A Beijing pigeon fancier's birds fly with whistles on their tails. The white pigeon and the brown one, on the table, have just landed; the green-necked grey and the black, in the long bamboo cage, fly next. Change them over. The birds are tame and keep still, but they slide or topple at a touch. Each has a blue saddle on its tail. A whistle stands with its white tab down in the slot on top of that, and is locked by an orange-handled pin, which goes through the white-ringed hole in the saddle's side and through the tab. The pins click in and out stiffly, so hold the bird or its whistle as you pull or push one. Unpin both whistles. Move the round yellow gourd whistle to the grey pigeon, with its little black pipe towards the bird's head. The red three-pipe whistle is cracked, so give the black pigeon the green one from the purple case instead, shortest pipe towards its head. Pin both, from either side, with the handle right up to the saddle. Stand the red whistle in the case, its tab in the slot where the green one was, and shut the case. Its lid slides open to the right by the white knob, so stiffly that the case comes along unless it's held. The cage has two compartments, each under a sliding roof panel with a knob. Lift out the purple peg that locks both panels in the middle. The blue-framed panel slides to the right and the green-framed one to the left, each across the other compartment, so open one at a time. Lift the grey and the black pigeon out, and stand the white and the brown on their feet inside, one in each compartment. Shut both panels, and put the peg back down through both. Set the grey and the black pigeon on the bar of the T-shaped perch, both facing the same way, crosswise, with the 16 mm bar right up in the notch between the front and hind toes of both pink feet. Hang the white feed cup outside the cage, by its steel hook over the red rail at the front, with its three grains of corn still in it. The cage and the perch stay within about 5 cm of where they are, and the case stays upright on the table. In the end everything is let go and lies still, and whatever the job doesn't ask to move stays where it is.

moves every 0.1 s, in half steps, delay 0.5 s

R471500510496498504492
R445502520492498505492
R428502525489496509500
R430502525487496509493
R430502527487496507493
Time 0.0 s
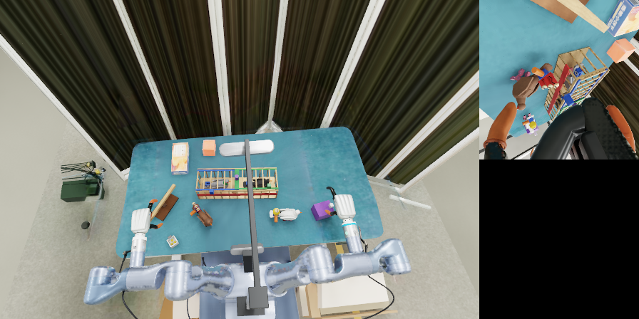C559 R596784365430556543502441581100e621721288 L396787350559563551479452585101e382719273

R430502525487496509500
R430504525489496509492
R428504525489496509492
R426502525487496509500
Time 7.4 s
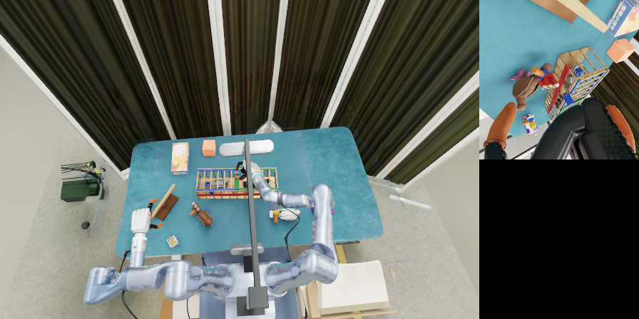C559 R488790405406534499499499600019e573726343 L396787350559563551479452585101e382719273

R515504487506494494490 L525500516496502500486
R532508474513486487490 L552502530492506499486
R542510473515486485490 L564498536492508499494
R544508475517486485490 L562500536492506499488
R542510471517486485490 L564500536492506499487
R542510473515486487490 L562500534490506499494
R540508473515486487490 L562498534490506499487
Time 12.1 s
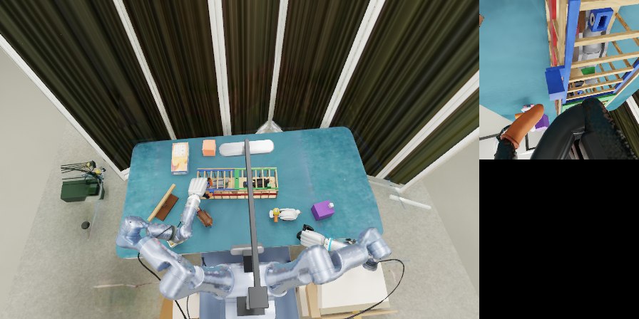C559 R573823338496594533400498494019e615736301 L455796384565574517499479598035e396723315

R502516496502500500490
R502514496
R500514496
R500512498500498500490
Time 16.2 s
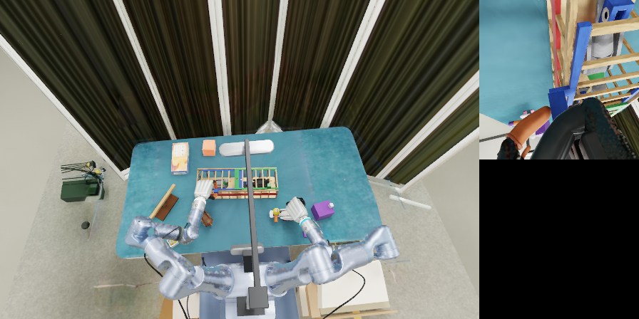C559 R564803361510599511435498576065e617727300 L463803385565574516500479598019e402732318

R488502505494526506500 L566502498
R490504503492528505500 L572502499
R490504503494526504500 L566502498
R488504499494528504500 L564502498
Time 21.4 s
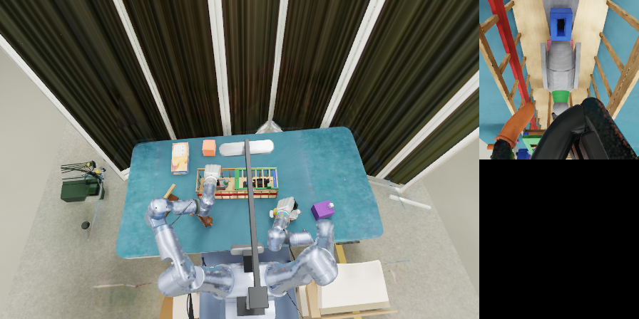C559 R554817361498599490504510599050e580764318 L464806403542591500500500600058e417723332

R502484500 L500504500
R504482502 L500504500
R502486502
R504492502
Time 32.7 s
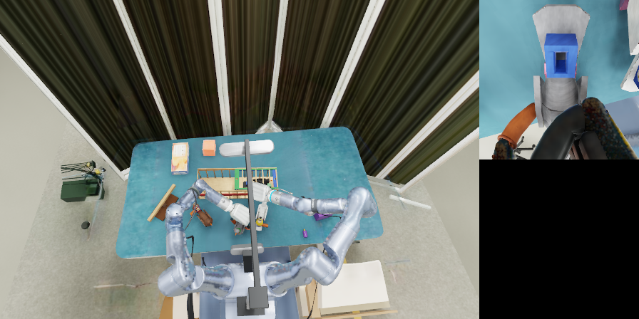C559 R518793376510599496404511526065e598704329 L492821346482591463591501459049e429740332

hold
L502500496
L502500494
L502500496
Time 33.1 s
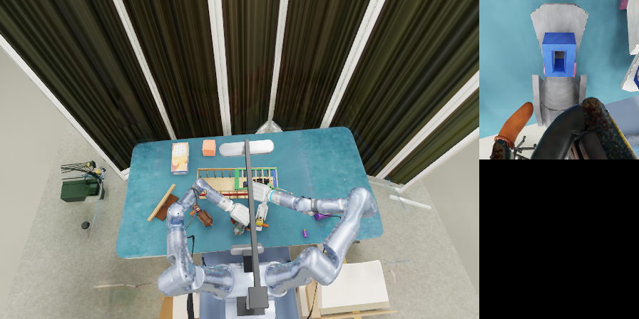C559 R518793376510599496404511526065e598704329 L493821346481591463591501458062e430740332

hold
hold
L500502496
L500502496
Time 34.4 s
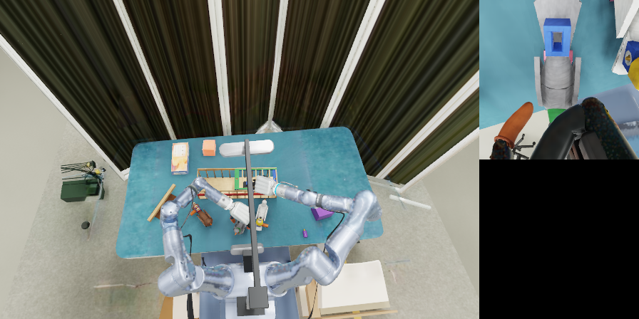C559 R525790383510599496404511527065e602704326 L493814346482590461592501461062e424735332

L493498510495460508505
L493498510495460508505
L493498508495462508505
L493498508495462508500
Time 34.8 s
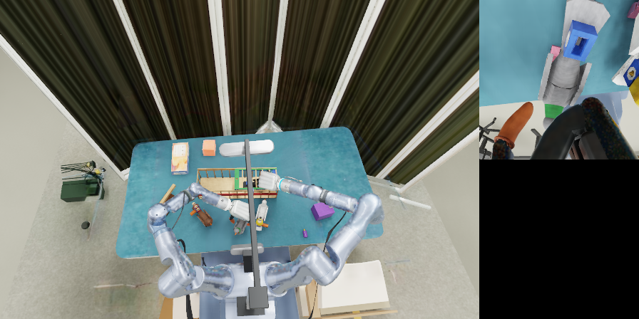C559 R529789389510599496404511527065e604705324 L493813347489588454599505486062e414731328

L493496508495462508500
L495496508495462508500
L495496510495462508500
L493498508495460508500
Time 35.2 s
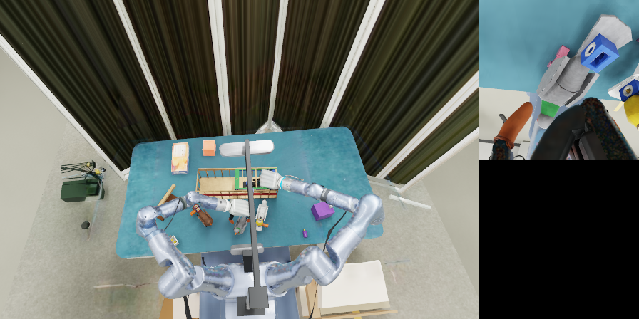C559 R530788390510599496404511527065e605706323 L492812349499586448598510514064e407726325

L493498508495460508500
L496498506495462508500
L495498508495462508500
L496498506495460508500
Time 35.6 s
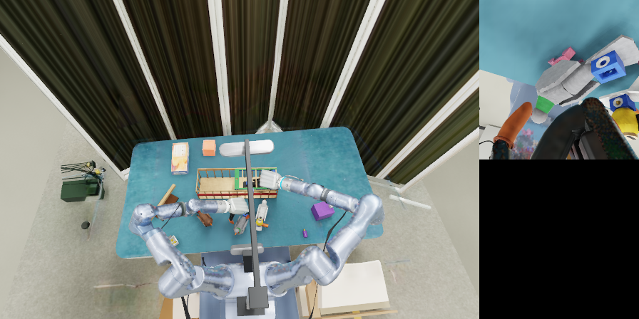C559 R530789389510599496404511527065e605706323 L491811350509583446590516540065e406719325

L496498504495460508500e552470526
L496498502493462508500e556474526
L496498502495464510500
L498500500493462508500
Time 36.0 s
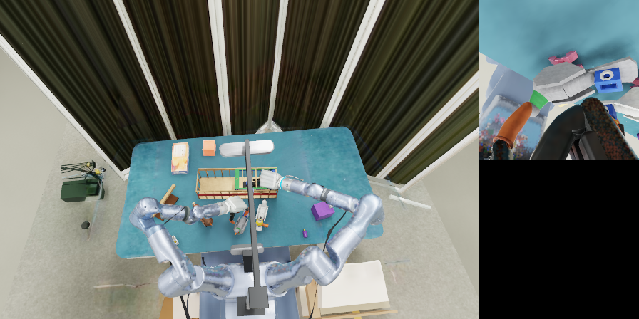C559 R530789389510599496404511527065e605706323 L490811352520582447575522563065e411711329

L500500498493462508500
L500500498495462508500
L500500496495462508500
L500502496493462510500
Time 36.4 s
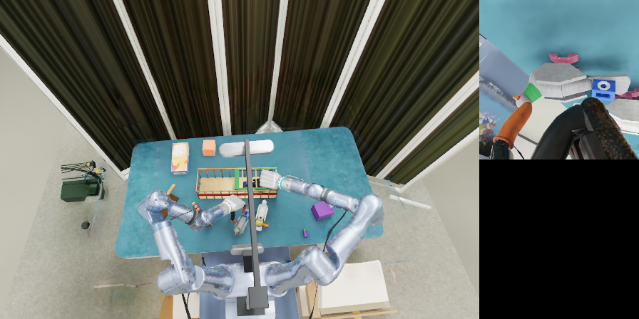C559 R530789389510599496404511527065e605706323 L489810353531582452553527580065e421706334

L500500498495462510500
L500500498495462508500
L500502494495462510500
L500500496495462510500
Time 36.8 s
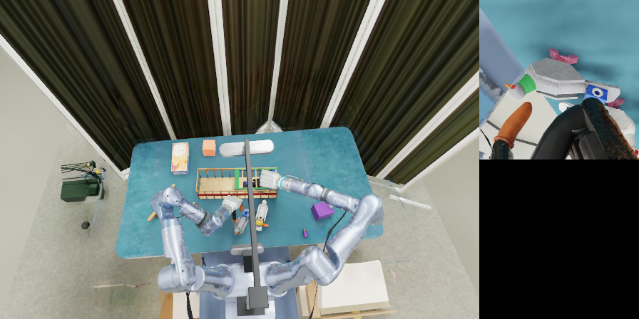C559 R530789389510599496404511527065e605706323 L489809354539582459527532591065e432705337

L503500492495462510500
L501502492497460510500
L503502490497462510500
L503502488495462512500
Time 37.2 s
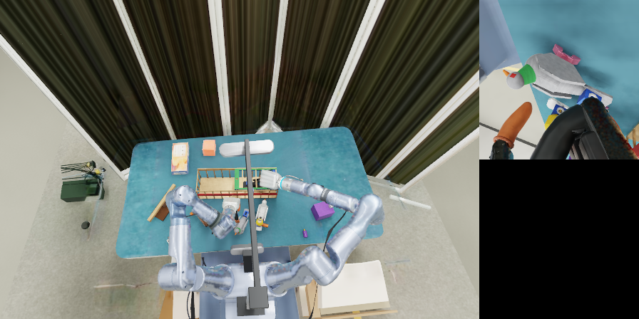C559 R530789389510599496404511527065e605706323 L489809354545583468500536593065e444705338

L503502488497462512500
L503504484497462512500
L503504482497462512500
L505504482497462512500
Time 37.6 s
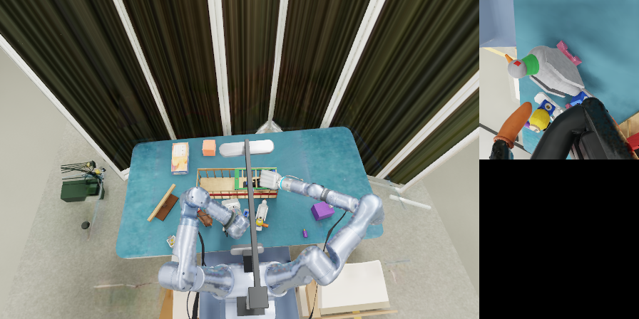C559 R530789389510599496404511527065e605706323 L490808353547586479472537588065e455707338

L505504480497462512500
L505506480497462512500
L505506480497462514500
L503504480497462514500
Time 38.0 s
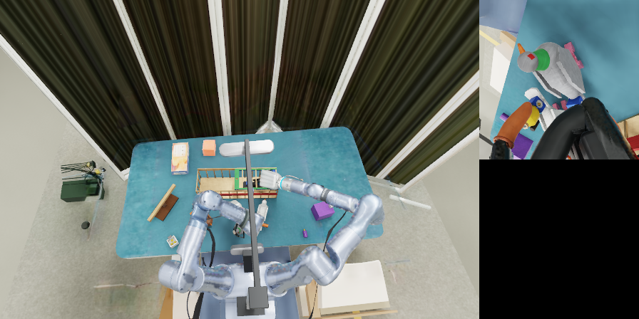C559 R530789389510599496404511527065e605706323 L490808351544589490446536576065e466710336

L503510484497474510500
L501516490498486506500
L498518494500492502500
L498516494500494502500
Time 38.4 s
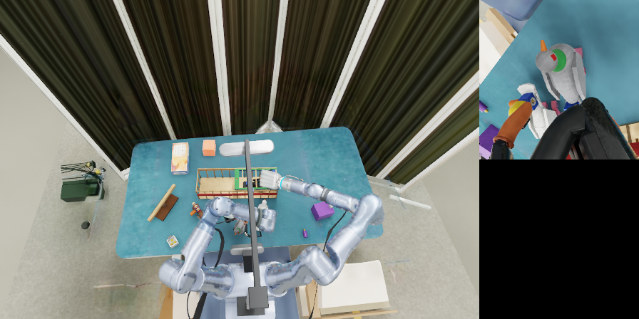C559 R530789389510599496404511527065e605706323 L492808349538592500425531558065e476715332

L498516494500494504500
L500516494500492504500
L498512496
L498506496
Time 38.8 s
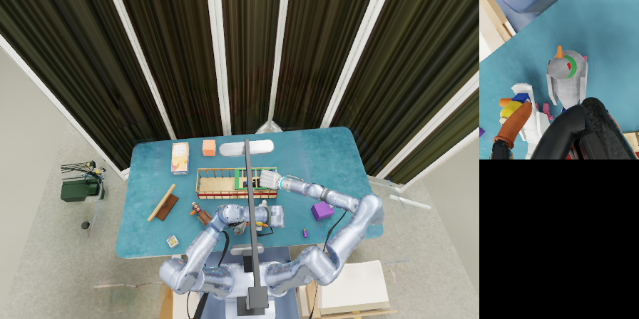C559 R530789389510599496404511527065e605706323 L493810346533594505415527545065e483720327

hold
hold
hold
hold
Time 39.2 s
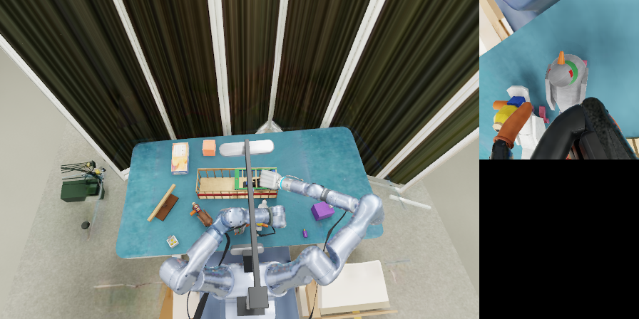C559 R530789389510599496404511527065e605706323 L493813346531595507412526541065e485723325

hold
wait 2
L498520500498500500500
L498542498
L500542500
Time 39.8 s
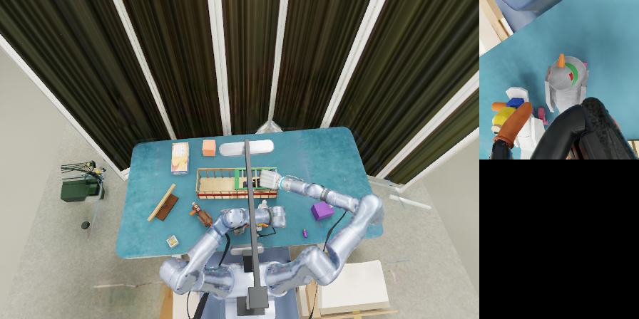C559 R530789389510599496404511527065e605706323 L493813346531595507412526540065e486725325

L500530500
L500514504500500500460
L500504502500500500460
L500500502500500500460
L500500502500502500460
L500500502500502500460
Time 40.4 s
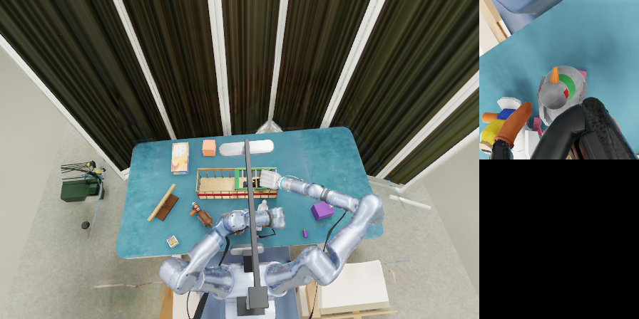C559 R530789389510599496404511527065e605706323 L493820345531595505412526540065e487729323

L500488502
L500476502
L500448504
L500430504
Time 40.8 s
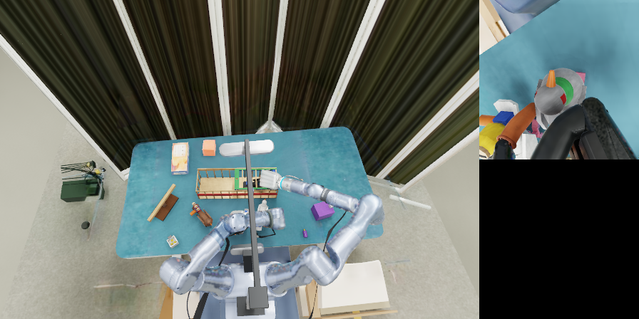C559 R530789389510599496404511527065e605706323 L492821345531595505412526539052e487730322

L500452506
L500482506
hold
hold
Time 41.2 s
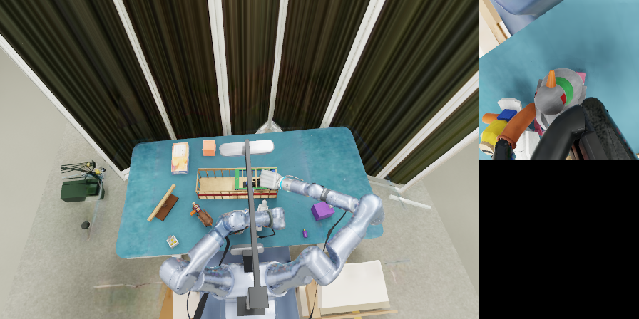C559 R530789389510599496404511527065e605706323 L493818345531595505412526540052e486728323

hold
hold
hold
hold
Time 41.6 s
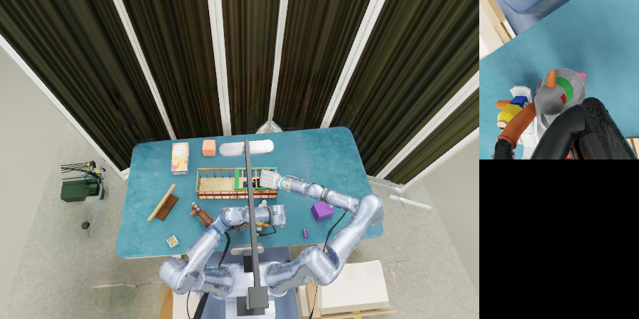C559 R530789389510599496404511527066e605706323 L492810345531595505412526540052e484722326

hold
L499492510500516500490
L497484520500532500490
L496478530502538498490
L496478530502538498490
L496480528502538500490
L496482526502538500490
L497482522502538500490
L497484522502538500490
L499484520502540500490
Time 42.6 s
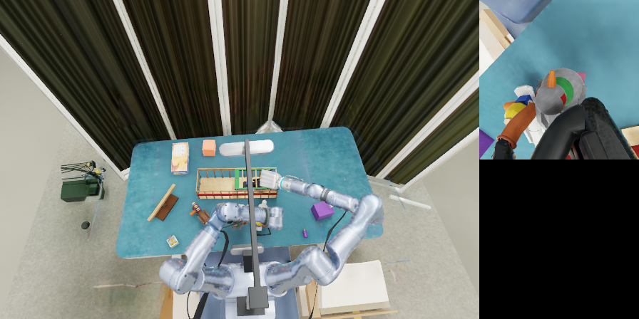C559 R530789389510599496404511527066e605706323 L492807349532595498423527558052e481717329

L499484520500540500490
L497486518500538500490
L497488518502538498490
L497488514502538498490
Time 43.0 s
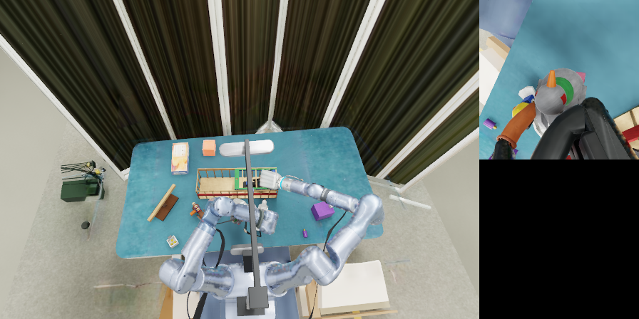C559 R530789389510599496404511527066e605706323 L491804353530595490441527576052e475711332

L497488514502538500490
L499488514500538500490
L499490512500538498490e451488511
L497490512502538498490e449490509
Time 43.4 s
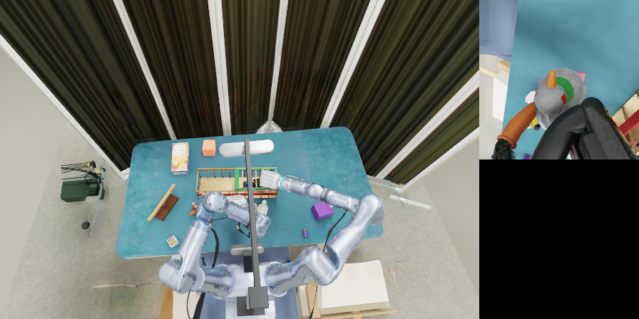C559 R530789389510599496404511527066e605706323 L490801356526595482465527590052e469706334

L499492508502538498490
L499492508500538500490
L497492508500538500490
L499492508502538498490
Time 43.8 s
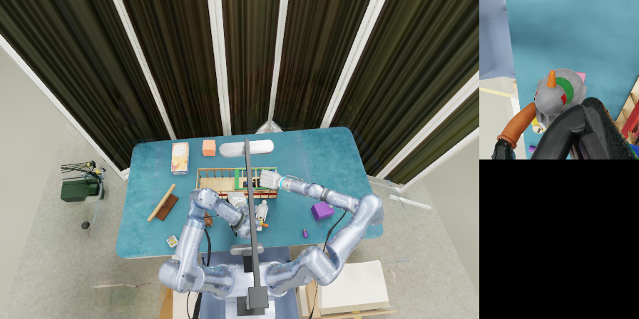C559 R530789389510599496404511527066e605706323 L490799359520595476491526596052e462702336

L498494506502538498490
L498496504500538500490
L498496504500538500490
L500496504500538498490
